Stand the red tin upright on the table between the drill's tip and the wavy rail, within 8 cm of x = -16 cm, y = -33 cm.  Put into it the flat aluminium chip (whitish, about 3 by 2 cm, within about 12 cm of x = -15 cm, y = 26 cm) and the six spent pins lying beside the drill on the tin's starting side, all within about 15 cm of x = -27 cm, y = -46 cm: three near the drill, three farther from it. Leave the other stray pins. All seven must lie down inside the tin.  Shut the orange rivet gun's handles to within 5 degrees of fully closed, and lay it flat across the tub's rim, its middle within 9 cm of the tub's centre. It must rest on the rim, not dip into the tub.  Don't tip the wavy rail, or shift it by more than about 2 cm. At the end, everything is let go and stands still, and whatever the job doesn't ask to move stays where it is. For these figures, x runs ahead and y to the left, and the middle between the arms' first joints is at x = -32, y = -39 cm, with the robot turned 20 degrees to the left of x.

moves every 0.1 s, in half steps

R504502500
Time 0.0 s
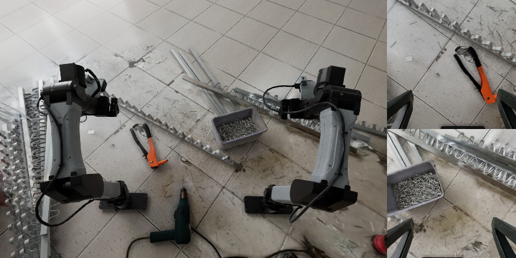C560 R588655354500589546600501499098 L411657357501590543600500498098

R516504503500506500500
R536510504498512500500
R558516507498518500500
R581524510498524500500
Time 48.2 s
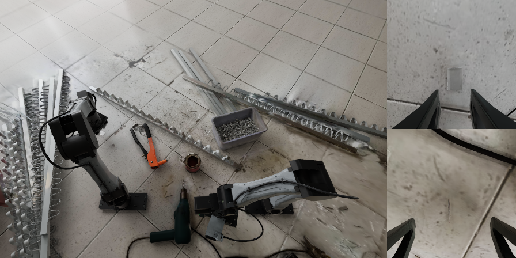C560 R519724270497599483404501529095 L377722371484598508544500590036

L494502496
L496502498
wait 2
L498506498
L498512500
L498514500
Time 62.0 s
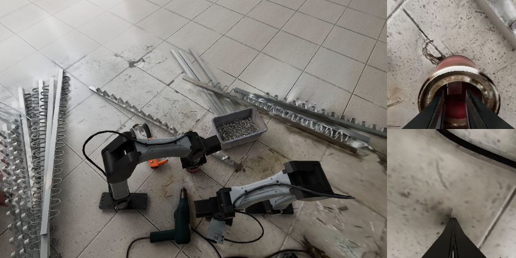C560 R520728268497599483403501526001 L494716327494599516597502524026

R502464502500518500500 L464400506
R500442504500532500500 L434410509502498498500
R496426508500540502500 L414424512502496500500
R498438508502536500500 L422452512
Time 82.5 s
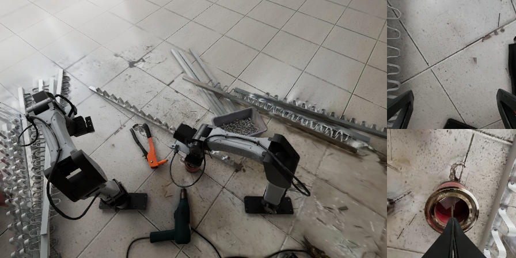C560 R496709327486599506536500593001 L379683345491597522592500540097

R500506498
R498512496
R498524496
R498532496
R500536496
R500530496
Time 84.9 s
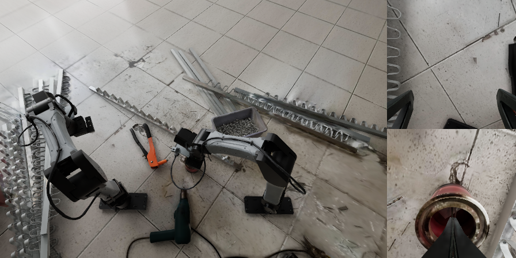C560 R496717327486599506536500593001 L379683345491597522592500540097

hold
hold
hold
R500500500500502500520
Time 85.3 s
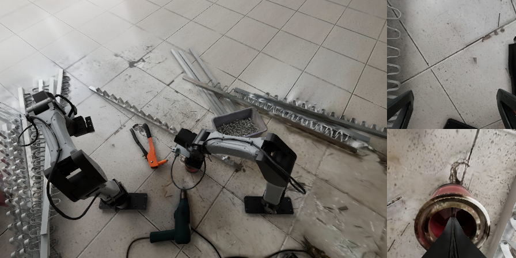C560 R496717327486599506536500593004 L379683345491597522592500540097

R500500500500502500520
R498478500500502500513
R500458500
R503440484500508500500
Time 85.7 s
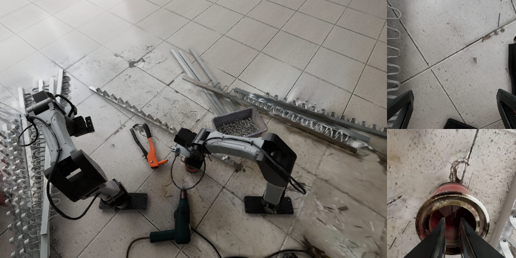C560 R496716327487599505537500593020 L379683345491597522592500540097

R505428470502512502500
R514444449502520502500
R517460439502526502500
R523482439502532502500
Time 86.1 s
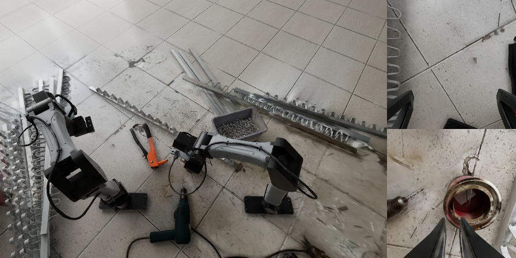C560 R496710319486599505543501590020 L379683345491597522592500540097

R529500439502536498500
R527504445504538500500
R518498449506538504500
R514496453508538506500
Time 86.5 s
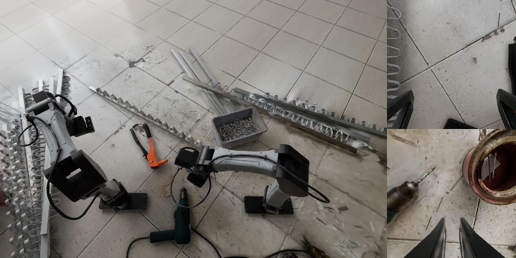C560 R501713307490599505555501584020 L379683345491597522592500540097

R510496455508538506500
R512500457508538506500
R512504457508538506500
R512514461508540506500
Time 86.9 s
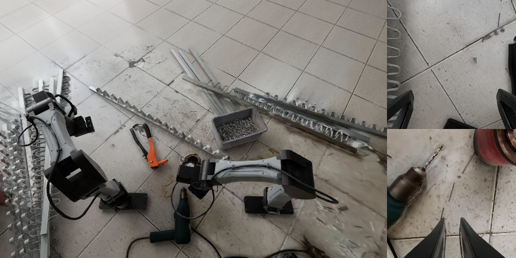C560 R503715299492599508565499576020 L379683345491597522592500540097

R508520466508540506500
R503512484508532508500
R500512492508528508500
R498514496508526508500
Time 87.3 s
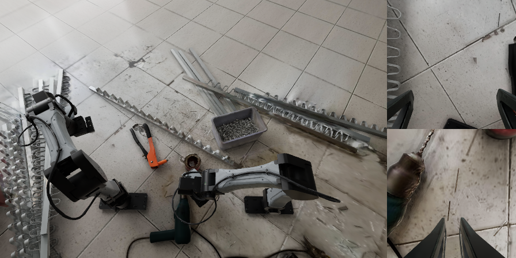C560 R505720292493599510576499565020 L379683345491597522592500540097

R500518492508524506500
R502518494508520504500
R500518500508516504500
R500518506508512502500
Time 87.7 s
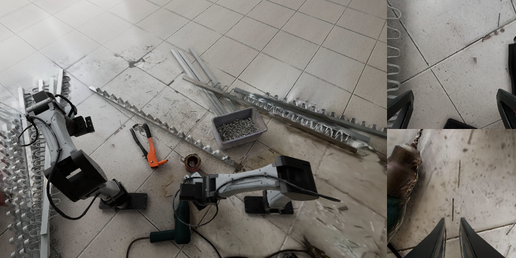C560 R505723290492599510581500559020 L379683345491597522592500540097

R500518508508508502500
R498516508508506502500
R498516508508504502500
R498516508508504500500
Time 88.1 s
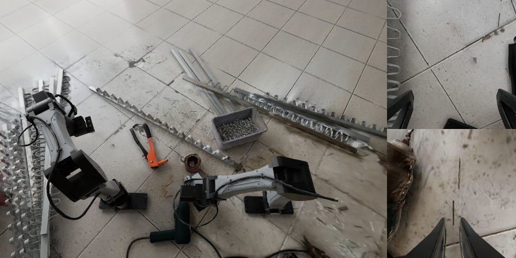C560 R505725289492599511582501557020 L379683345491597522592500540097

R500510508508502500500
R500504508508502500500
R500500510508502500500
R500500510508502500500
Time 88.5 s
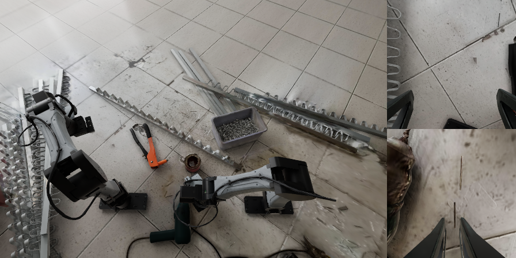C560 R505727289492599511582501557020 L379683345491597522592500540097

R502500510508502500500
R502500510508502500500
R502500510508500500500
R504500510508500498500
R504498510508500498500
R504498510508500498500
R504498510508500498500
R504498510508500498500
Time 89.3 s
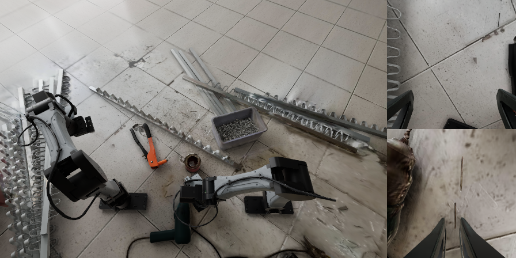C560 R504727289491599511582501557020 L379683345491597522592500540097

R504498510508500498500
R504498510508500498500
R504500506
R502500504
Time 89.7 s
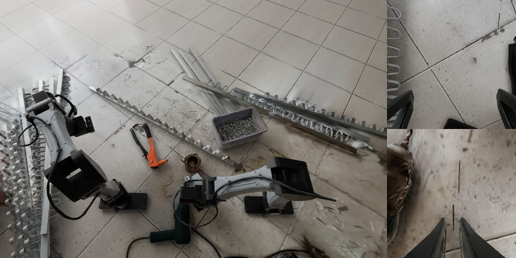C560 R504727290491599514582499557020 L379683345491597522592500540097

hold
hold
hold
R502504502500502500495
R502508502500502500495
